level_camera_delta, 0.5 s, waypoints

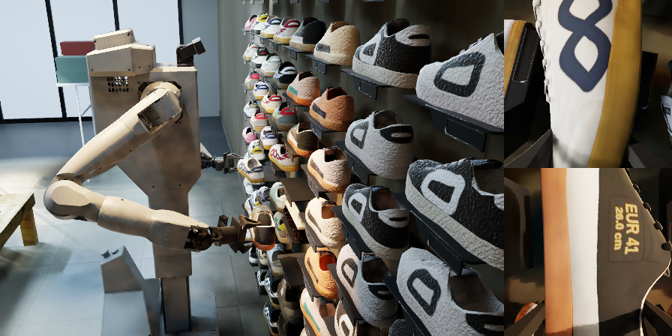R 15 733 1358, 86 17 49, 20 -98 0, 69. L -47 736 2079, 93 -8 -35, 2 99 -16, 48. Camera 949, 0 34 94, 100 0 0

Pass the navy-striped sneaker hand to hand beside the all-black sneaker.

R513346527501500500460 L506520398501506505459
